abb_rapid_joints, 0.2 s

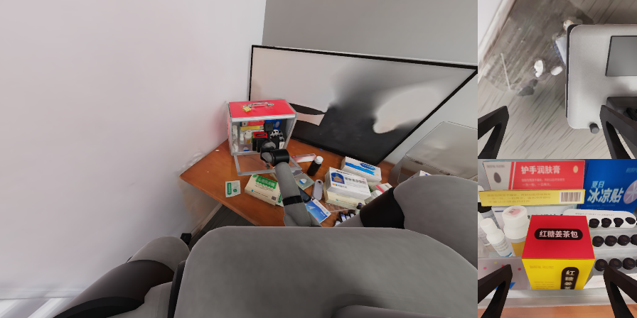R joints 7 -6 -14 -112 -8 41 5, 645 -69 117, 92 9 -38, 10 -99 1, 89. L joints 59 58 13 -129 53 49 19, 140 290 -187, 9 0 -100, 0 -100 0, 89. Torso joints 582. Base. Camera 66 61 569, 70 0 -72, 1 -100 1
T_ROB_R: MoveAbsJ [7.0,-6.0,-14.5,-111.9,-7.9,41.2,4.8], vmax, fine, tool0;
T_ROB_R: g_MoveTo 88.7;
T_ROB_L: MoveAbsJ [59.0,57.9,13.0,-128.8,52.8,49.2,19.1], vmax, fine, tool0;
T_ROB_L: g_MoveTo 88.9;
Set_torso [581.5];
Set_base [0.0,0.0,0.0];

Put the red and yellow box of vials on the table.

T_ROB_R: MoveAbsJ [7.0,-9.4,-13.1,-109.0,-10.7,39.6,2.6], vmax, fine, tool0;
T_ROB_R: g_MoveTo 90.0;
